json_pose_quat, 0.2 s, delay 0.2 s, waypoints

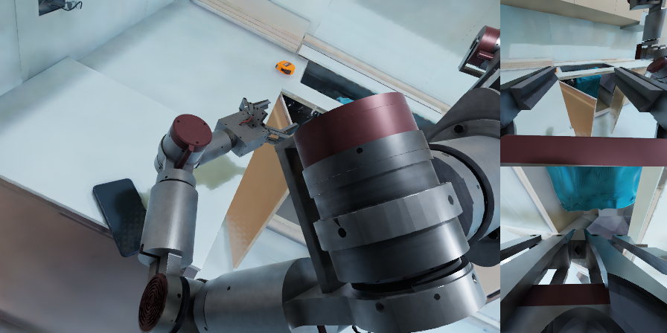R -31 -453 -122, 2 -79 -62, 1 -62 79, 0. L 318 -28 156, 0 -100 -2, -100 0 2, 81. Camera 42 669 621, 28 -69 -66, -70 -62 35
{"right": {"position": [-0.031, -0.453, -0.122], "rotation": [0.439, 0.899, 0.007, 0.006], "gripper": 0.000}, "left": {"position": [0.318, -0.028, 0.156], "rotation": [0.499, 0.510, -0.502, 0.489], "gripper": 0.081}}

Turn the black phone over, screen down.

{"right": {"position": [-0.058, -0.447, -0.119], "rotation": [0.441, 0.897, 0.003, 0.001]}, "left": {"position": [0.318, -0.027, 0.155], "rotation": [0.495, 0.513, -0.505, 0.486], "gripper": 0.083}}
